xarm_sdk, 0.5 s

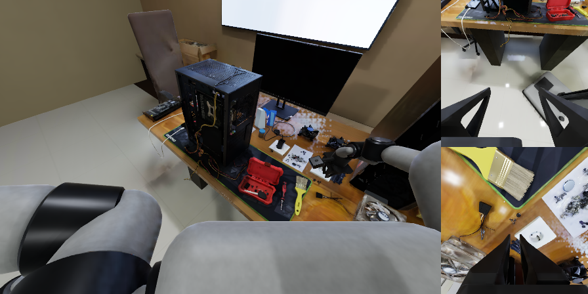R 451 -402 64, 1 0 -100, 100 5 1, 17. L 200 397 87, 63 -48 -61, -61 -80 0, 89. Base. Camera 62 61 634, 70 0 -72, 0 -100 0
right.set_servo_cartesian([450.6, -402.4, 64.4, 179.6, 0.0, 92.9])
right.set_gripper_position(157)
left.set_servo_cartesian([200.3, 396.7, 87.4, -179.9, -52.4, -37.4])
left.set_gripper_position(842)
base.move(0.0, 0.0, 0.0)

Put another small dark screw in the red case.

right.set_servo_cartesian([443.2, -405.3, 46.4, 180.8, 0.1, 93.7])
right.set_gripper_position(154)
left.set_servo_cartesian([200.3, 396.8, 87.5, -179.9, -52.3, -37.4])
left.set_gripper_position(850)
